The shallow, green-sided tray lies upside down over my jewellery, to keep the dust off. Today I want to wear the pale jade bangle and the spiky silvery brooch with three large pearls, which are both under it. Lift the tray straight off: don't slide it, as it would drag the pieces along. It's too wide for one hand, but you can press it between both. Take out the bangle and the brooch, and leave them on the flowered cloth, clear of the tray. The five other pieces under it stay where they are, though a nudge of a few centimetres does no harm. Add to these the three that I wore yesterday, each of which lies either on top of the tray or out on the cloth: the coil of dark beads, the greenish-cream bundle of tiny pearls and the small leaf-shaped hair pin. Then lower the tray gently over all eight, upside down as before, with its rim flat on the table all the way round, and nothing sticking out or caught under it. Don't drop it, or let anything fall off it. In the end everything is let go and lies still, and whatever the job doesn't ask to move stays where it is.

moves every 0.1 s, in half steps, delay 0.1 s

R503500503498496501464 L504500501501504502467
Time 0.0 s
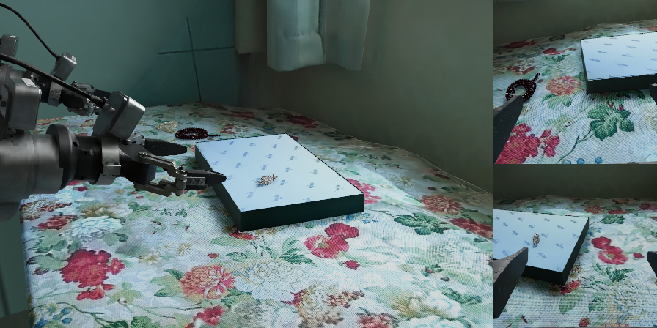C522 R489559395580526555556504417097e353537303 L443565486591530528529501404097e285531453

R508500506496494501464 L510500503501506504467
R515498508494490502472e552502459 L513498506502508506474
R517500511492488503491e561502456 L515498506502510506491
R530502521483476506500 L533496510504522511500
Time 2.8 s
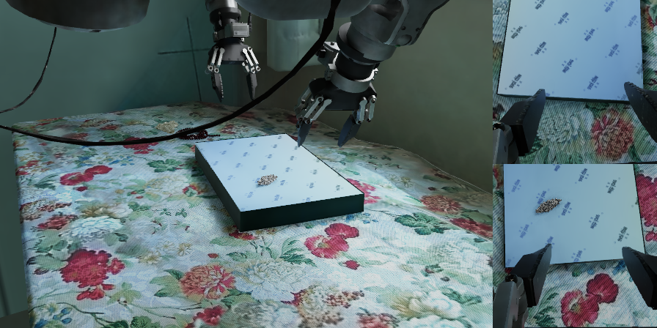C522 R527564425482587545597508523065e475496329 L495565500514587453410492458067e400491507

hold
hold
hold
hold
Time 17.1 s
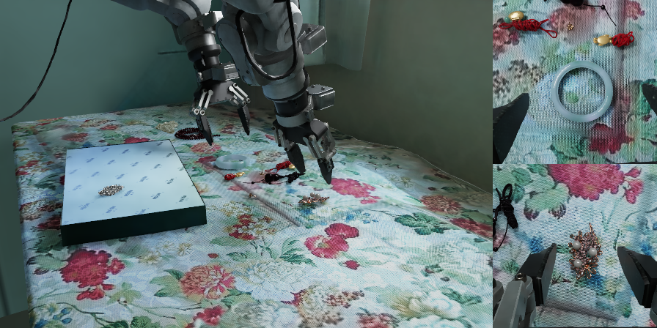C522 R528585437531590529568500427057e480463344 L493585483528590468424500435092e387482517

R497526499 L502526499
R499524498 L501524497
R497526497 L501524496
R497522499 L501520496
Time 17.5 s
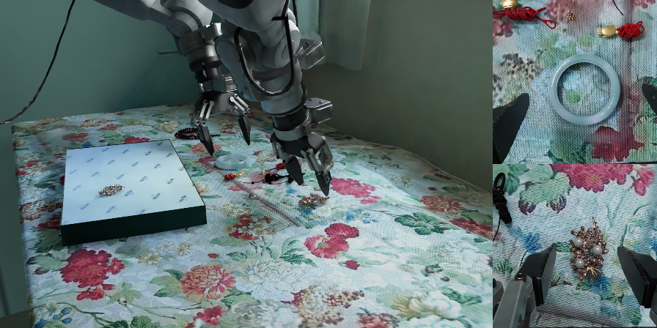C522 R528589438531590529568500427057e480466345 L493589483528591468424500435092e389485516

R499520498 L501518497
R499518498 L499518498e511498494
R499518498 L499518496e511498494
R497516499 L499514496
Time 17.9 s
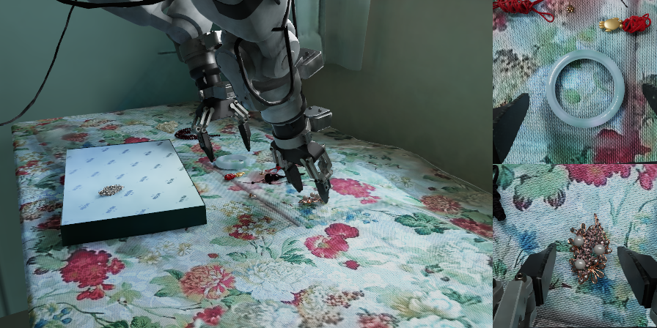C522 R528592438531590529568500427057e480467346 L493592483528591468424500435092e390486516

R497510499498500501494 L503506495500502500494
R499506498498500501494 L503504495498502501494
R499504498500500500488 L500502494498500501488
R499504496500500500488 L499502496500500500488
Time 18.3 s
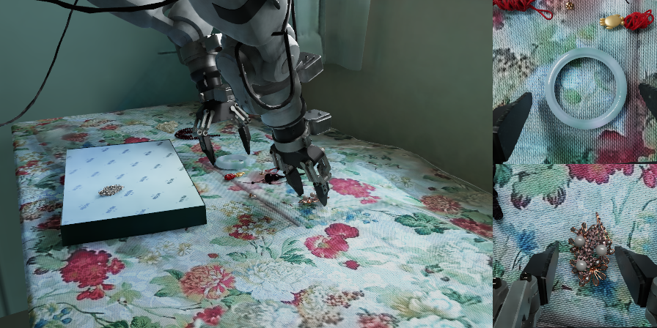C522 R529593438531590529568500427050e480468347 L493593484528590468424501435085e390485515

R497504497500500500488 L498502494500500500488
R497504497498500501488 L499502496500500500488
R499502496498500501488 L499502496501500502488
R499502498500500500488 L499500498500500500488
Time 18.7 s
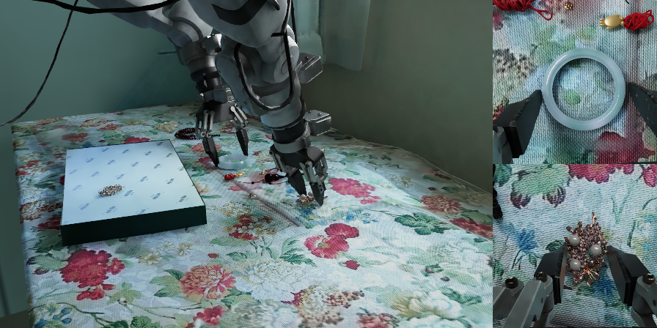C522 R528593438531591529568500427038e480468347 L493593483528591468424501435071e390486515

R499502498500500500494 L499500498500500500488
R499502498500500500494 L499500498500500500494
R499502498500500500494 L499500498500500500494
R499502498500500500504 L499500498500500500494
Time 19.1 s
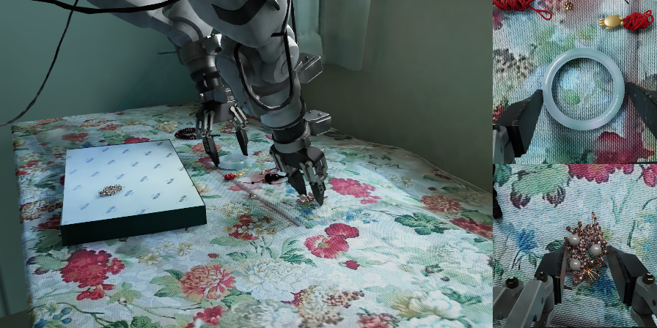C522 R528593438531591529568500427038e480468347 L493593483528591468424501435071e390485515

L500500500500500500504
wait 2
R500482500 L501478502
R500464500 L501456502
R502434489 L509432527499492498500
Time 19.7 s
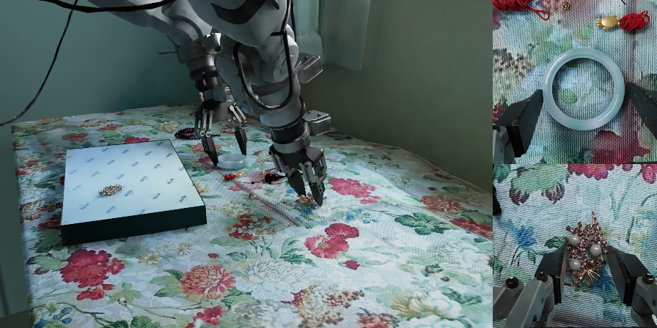C522 R528592436530591528568500427038e480466345 L492590483527591468424500435071e389484516

R505414477502504499500 L517422549499486498500
R505436458502506499500 L519448569499482498500
R500468451502506499500 L521476573499480498500
R498492439502506499500 L514498580500480500500
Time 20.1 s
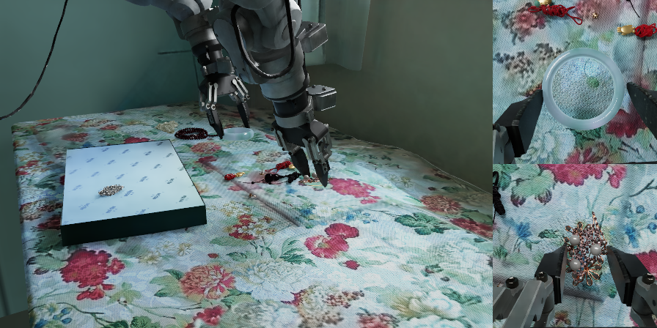C522 R528581428531591527565500424038e479460336 L495580494531590471432500427071e387480518

R500492462e495500460 L510500554500486500500
R500490462501504497500 L512498553500486500500
R498490456502506499500 L516498560500484500500
R501492441500508500500 L518498578502480499500
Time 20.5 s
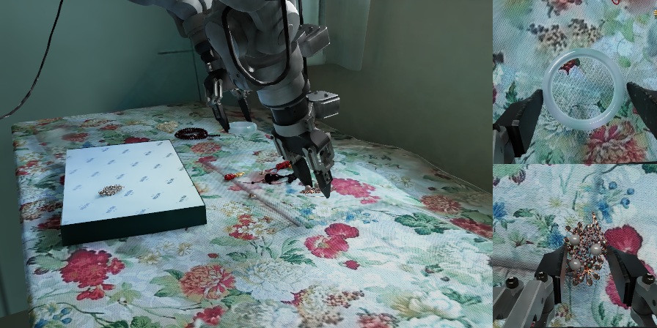C522 R527581417532591526562500422038e477459327 L497580506534591475440500420071e387481518

R504492463 L512498549500486500500
R503492465501504497500 L512498549500486500500
R502494455501504497500 L517500557500484500500e516496492
R503498440502506499500 L517500575500480500500e518498490
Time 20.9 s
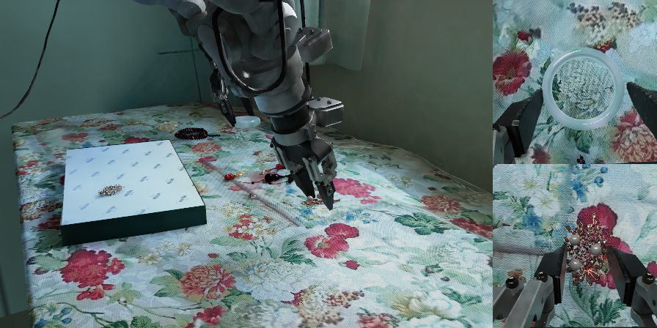C522 R527582407534591524559500419038e475459319 L500581517536591478450499414071e388481517

R501496466e487508462 L510498556502488499500
R503510484e495516480 L508514537501490497500
R502524493502502499500 L508530525499492498500
R502530489 L506536523500494500500
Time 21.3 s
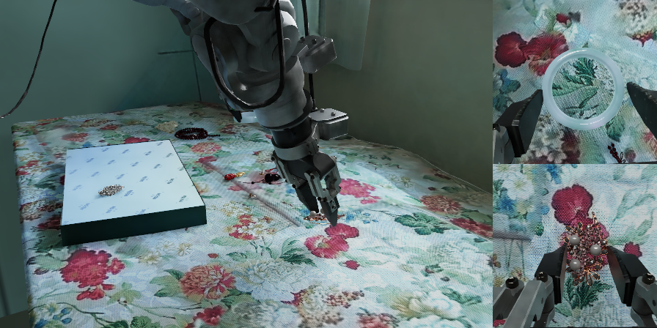C522 R527585401534591524558500418038e473461314 L501584526538591482457500410071e391483515

R504520492 L506522519
R504514499 L506518511
R505512503 L503520503
R506514504 L502520499
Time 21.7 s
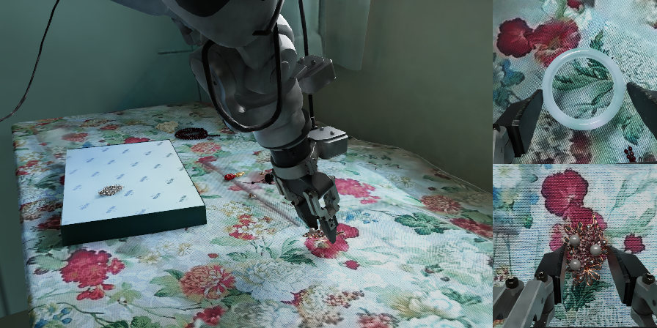C522 R527589399534591524557500418038e474463314 L502588528538591482458500409071e393486513

R504510505 L504516499
R504508505 L504514499
R504508507 L502514499
R504510507 L502514499
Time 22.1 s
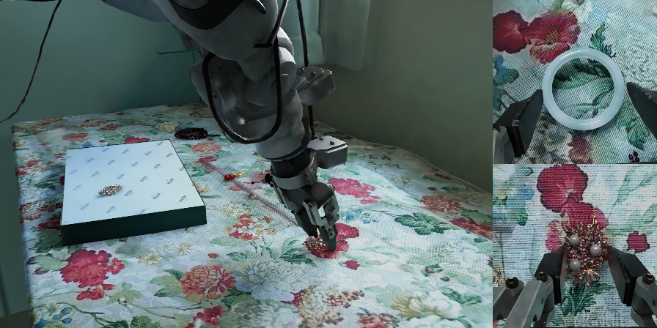C522 R527592399534591524557500418038e474465315 L502592528538591482458500409071e394488512

R504506507 L504510499
R504500505499500498515 L504504499500498500516
R503498503500500500515e499508496 L504500499500498500516
R501498504500500500512e499508496 L503498497500500500513
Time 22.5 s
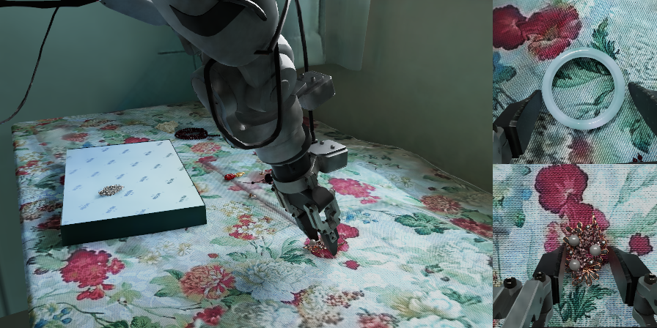C522 R528593399535591524557500418048e475466316 L502593529538591483459500409082e395489512

R501498504 L503498497
R502496506 L503498497
R501498504
hold
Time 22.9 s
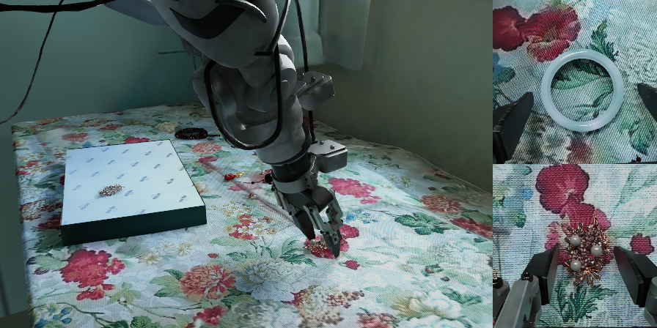C522 R528593400535591524557500418051e474466315 L502593528538591483459500409086e395489512

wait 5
R500480500 L500484500
R500462500 L500466500
R499424504 L487438500500492500500
R496400506 L475422500501486502500
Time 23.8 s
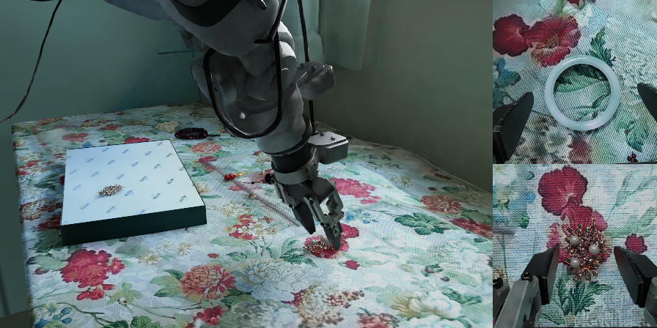C522 R527587399534591523557499418051e473463313 L501587529538591484461500408086e391485514

R463410523504496499481 L447442493498470507492
R427434535504494499481e484486472 L428474486499456511492
R394470542501492502486e492502484 L406498479498452513494
R387484547503492501500 L397504484501452515500
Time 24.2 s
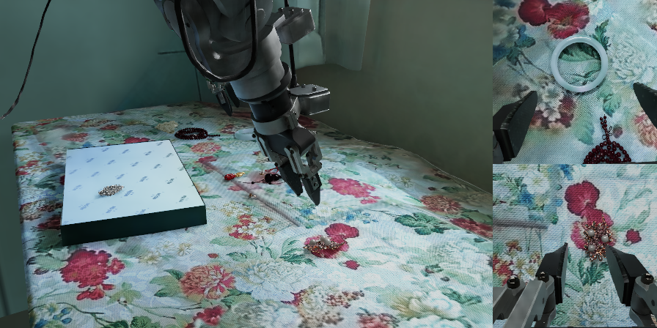C522 R517573403535591524558499419033e471459308 L490579529537593494490498401079e378475522

R381496547503492501500 L392506494501450516500
R378500544501492502500 L392508492501452516500e457452510
R378498544501490502500 L418504488500462513500e470466506
R379498543501490502500e517520530 L439502489499472511500
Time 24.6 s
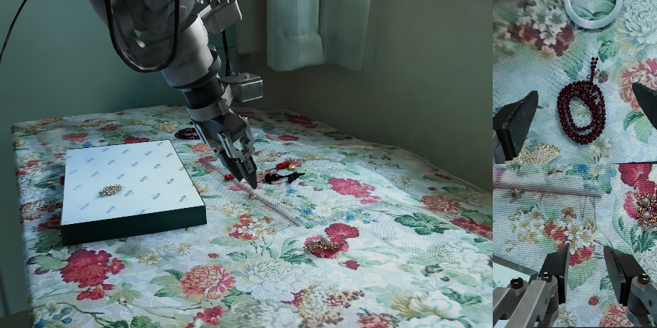C522 R495572412534590526562500421033e472460311 L472579528528596507525499403079e371463524

R381498542501492502500e519526538 L462502494500484506500
R380498545501492502500 L478502497501492502500
R379498543501490502500 L489502498e510470492
R381498542501490502500 L493502498e520464489
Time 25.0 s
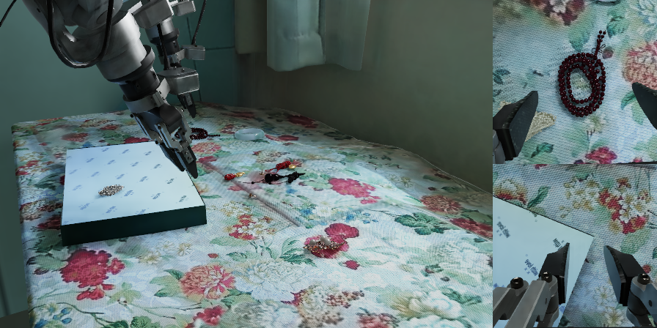C522 R473572420533590527565499424033e476464321 L467580528525596509534500406079e369460524

R383498540501492502500 L494500502
R384498539501492502500e518542585 L494502500
R405498532501492502500e511538570 L496504495e516478490
R427498527501494502500 L498502494e521472488
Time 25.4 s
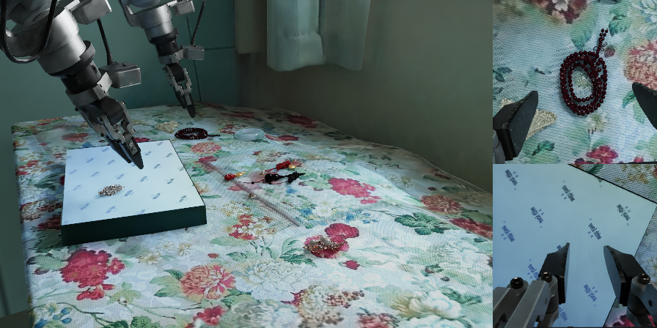C522 R452572427531591529569500427033e479468336 L467580528525596509534500406079e371456523

R459498516 L496500501
R475500508 L497502503
R484500503
R482500504e499486523 Le524468483
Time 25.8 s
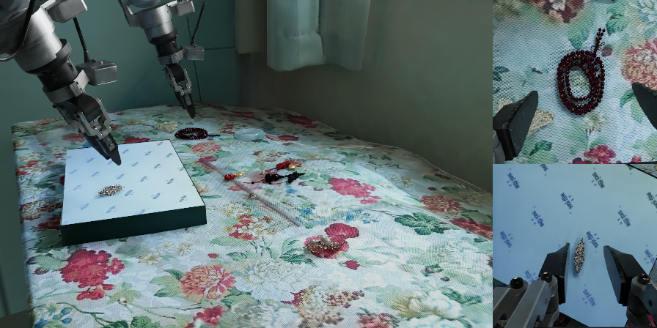C522 R446571429531591529569500428033e480471343 L466580528525597509533501406079e373453522

R488500502e499484517 Le524468483
L500496506
hold
hold
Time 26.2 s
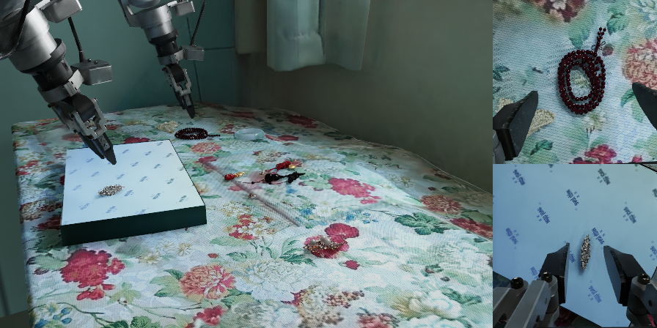C522 R445571430531591529569500428033e480469345 L467580528525596509533501406079e375450520

hold
hold
hold
hold
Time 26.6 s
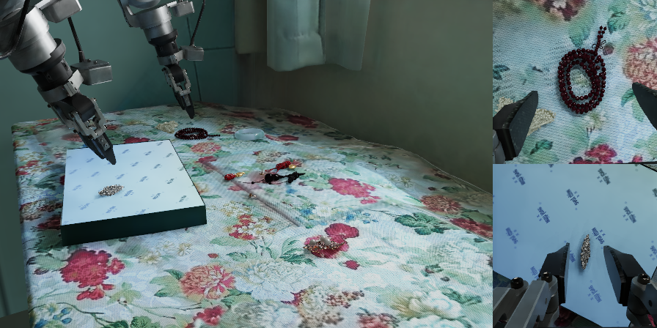C522 R445571429530591529570500428033e480469345 L466580528525596509533500406079e376450520

hold
hold
R497522497500504500500 L502522499
R496540493500506500500 L504540501
R492548490498506501500 L499548498
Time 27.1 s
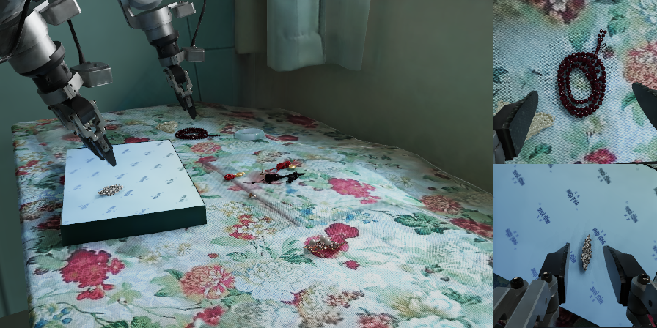C522 R444575429531590529568500427033e480471346 L467583528525596509533500406079e377451520

R496532493 L500532500
R499524496 L500524500e524498490
R502522499e499498517 L503520501e526496489
R500524500e499496522 L497520503
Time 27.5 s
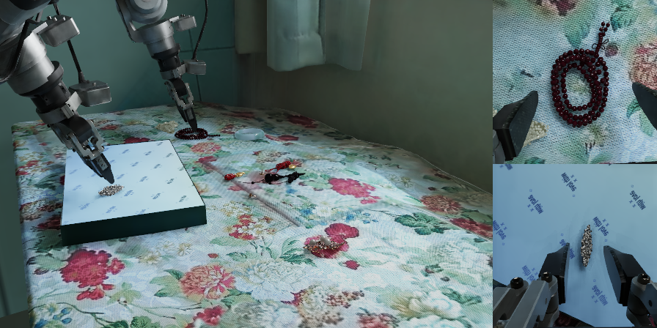C522 R443580428531591528567500426033e480475349 L468588527525596509533500406079e381453519

R504518499499502498500 L497518503
R504516499 L496520499
R500516500 L497518499
R500518500 L498518501e520500491
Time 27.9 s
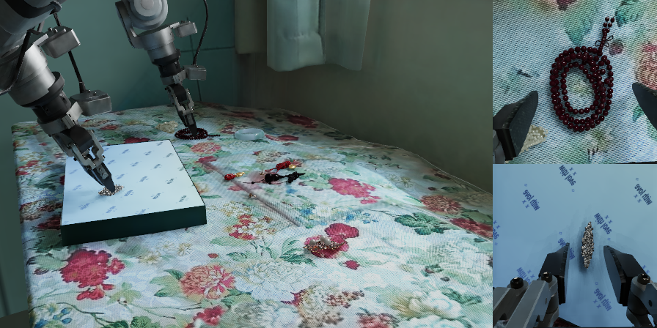C522 R444583428532591528566500425033e480475351 L468592528525596509533500406079e383454518

R500514500 L498514501e520496489
R500508500500500500494 L496508501501500502494
R500504500500500500494 L499502503500500500494
R502504499500500500488 L500500500500500500488
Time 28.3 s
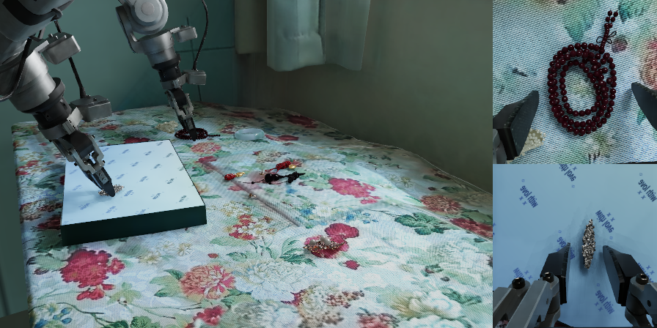C522 R444585429532590528566500425029e480476352 L468593528525596509533500406075e386454517

R501504497500500500488e499494504 L498500501500500500488
R503504497498502501488e499494504 L499502503501500502488
R504504494497502499488 L498502501500500500488
R504502494497502499490 L497502499500500500488
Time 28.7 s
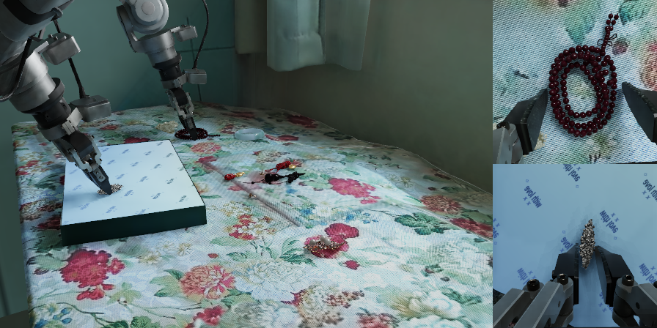C522 R443585429532590529566501425015e480475353 L468593528525596509533500406060e386454517

R504502494498500501492 L495504497498500501488
R503502495498500501492 L494504496499500503488
R503502495500502500495 L495504497499500503488
R503502495500502500504 L495504497501500502494
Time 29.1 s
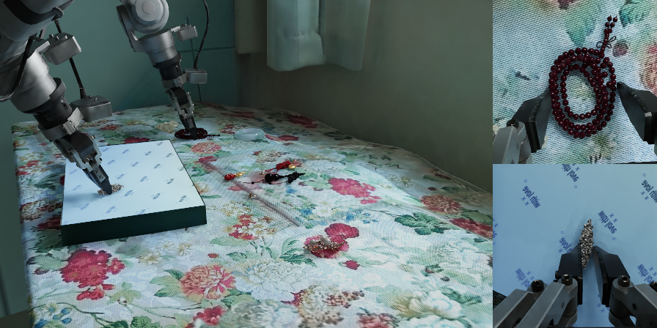C522 R444585429532590529566501425014e480475352 L468593528525596509534500406055e386454517

R501502497 L497504497500500500494
L497504497500500500494
L497504497498500501504
L497504497
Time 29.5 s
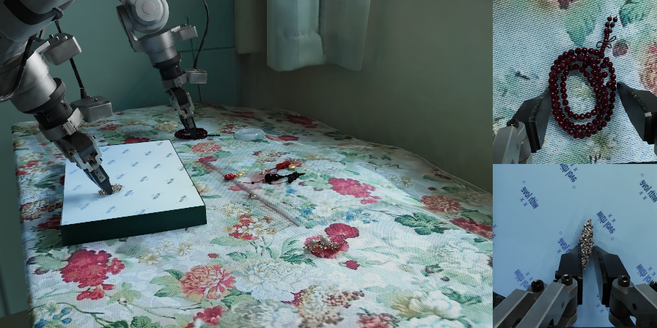C522 R444585429532590529566501425014e480475352 L468593528525596509534500406056e386454517

L495504497
L495504497
L497504497
L497504497
L495504497
L495504497
L497504497
L497504497
L495504497
L495504497
R499480498 L497490497
R499460498 L497476497
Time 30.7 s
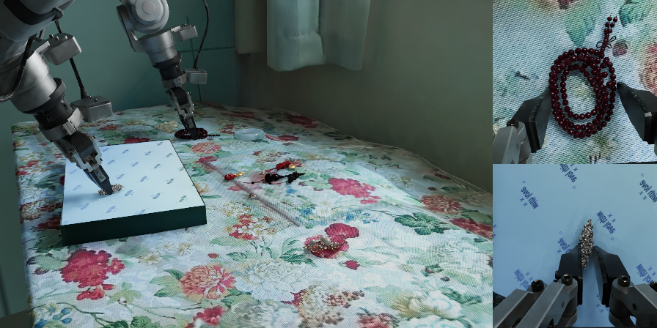C522 R444585427532591527566500424013e480473351 L467593528524597509533500406056e385453517

R523434507502498499500 L503446497
R548422511502496499504 L515422499
R570446514504496499500 L530436483
R500500500500500500504 L500500500500500500500
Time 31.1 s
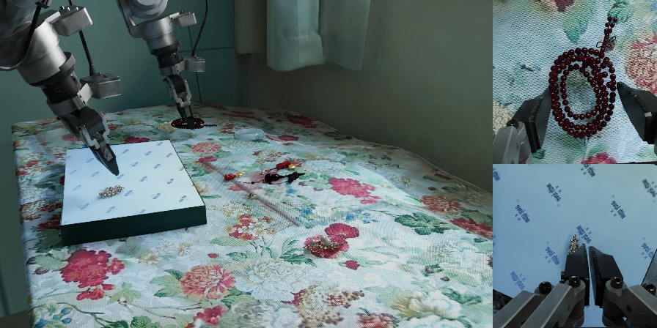C522 R451574428531591527568499426004e480467345 L468583526524597508534500406056e383449517

R500500500500500500504 L500500500
R489494506501494504500 L499494511
R515484512504500499504 L519478506
R499494509 L512486504
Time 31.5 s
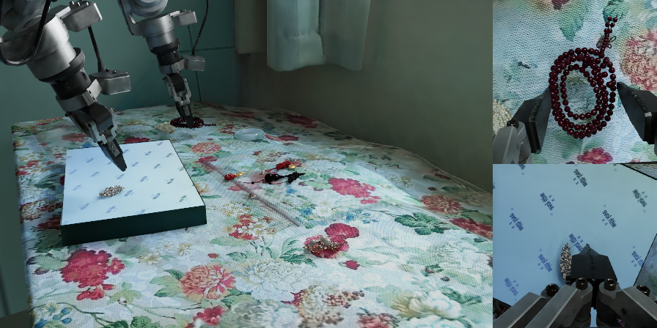C522 R452574426531592526567499426000e480465342 L467584525522597507533500406056e383448517

R499494509 L510490505
R499494509 L510490505
R499494509 L508492506
R498496507 L508492504
R499496504 L505494503
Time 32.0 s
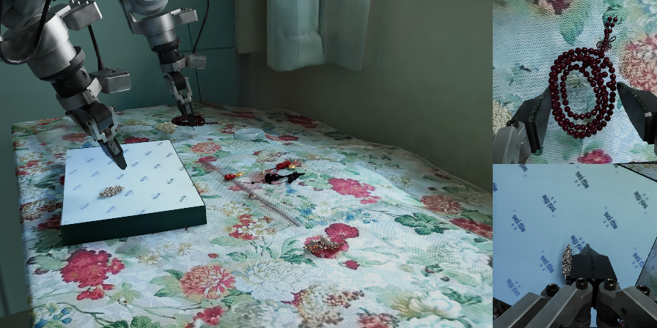C522 R452574427531592526567499426000e480465343 L467584526523597508533500406056e383448517

L505496503
hold
hold
hold
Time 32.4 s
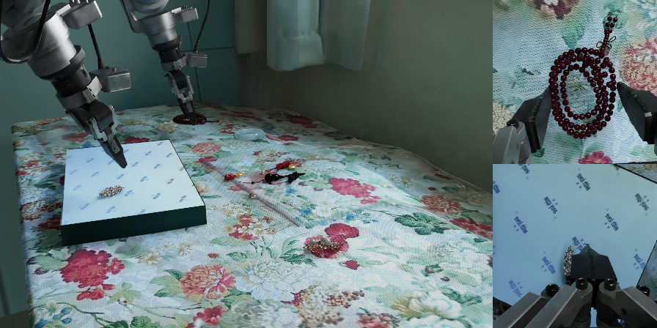C522 R452574427531591527567499426000e480465343 L468583526523597508534500406056e383447516

hold
R484500503502502499533 L511492483501498497500
R468498505504504499533 L523484469
R461500503503502501526 L539480447
R466500501503502501508 L546482442
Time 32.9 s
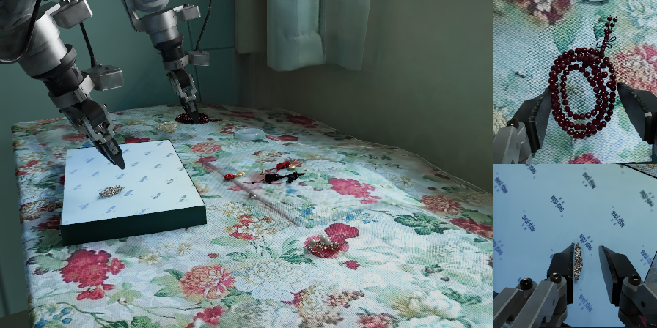C522 R447573428532591528566500425031e480466346 L472581521524597509535500406056e385447515

R475500502 L544484443500504500500
R481502500e499494528 L542492443
R494502500e498486520 L543498445501502497500
R501502497 L544500443
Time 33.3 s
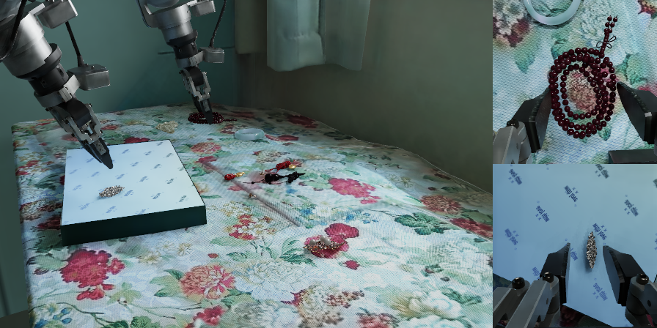C522 R444573429532590529565501424032e480467350 L481578510525596509534500406056e393446510

R501502496 L544502443
R501502496 L548502442
R501502496e498488513 L547500446
Re499484515 L546502444502502499500e528532488
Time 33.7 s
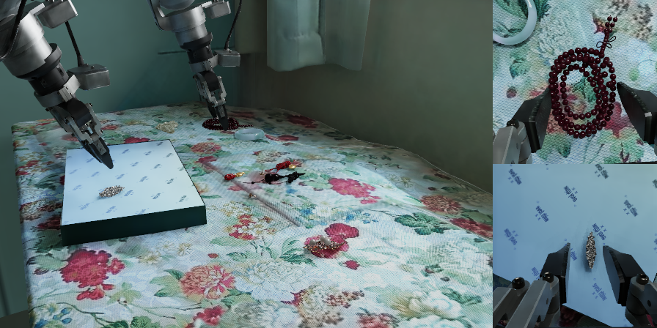C522 R444573429532590529565501424032e480465351 L490579498525596509533500406056e401448506

L548502443e525538492
L545504438
L535520454497502499500
L523532475e516544497
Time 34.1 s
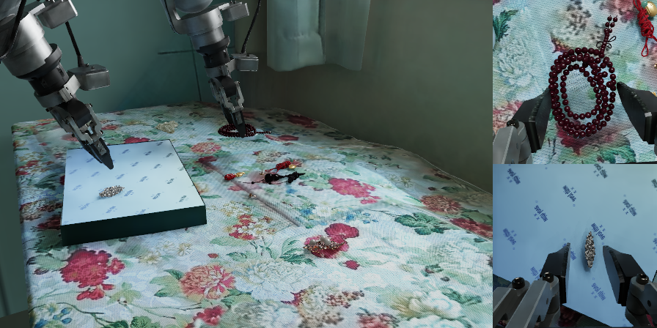C522 R444573429532590529565501424032e480463352 L499579487526596509532500405056e406454503

L511538488e508548504
Re498488513 L508528487
Re497488516 L505522496
L503520501
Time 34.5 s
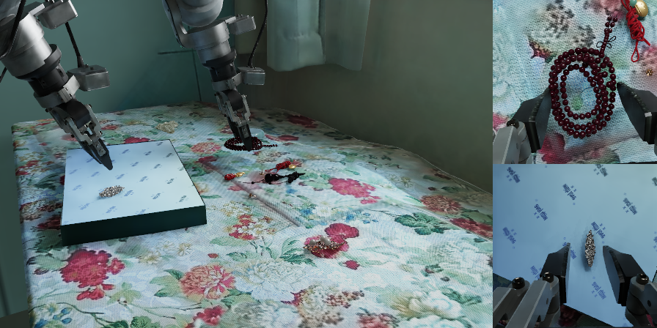C522 R444573429532590529565501424032e479462352 L500585485526596509532500405056e408461502

L501520502e496526508
L501518502e495528510
L498518501
L499516503
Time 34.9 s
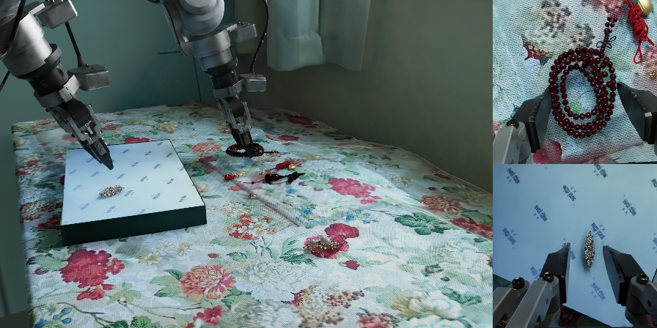C522 R444573429532590528565501424032e479462353 L501589485526596509532500405056e409464502

L499516504
L501512502
L499506503502500499517
L499502503502500499517
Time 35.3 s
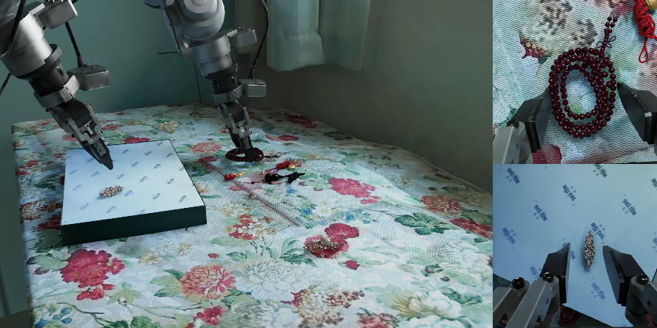C522 R444573429532590528565501424032e479462353 L501591486526596509532500405058e409466502

L498502501500502500514
hold
L497502503
L497502503
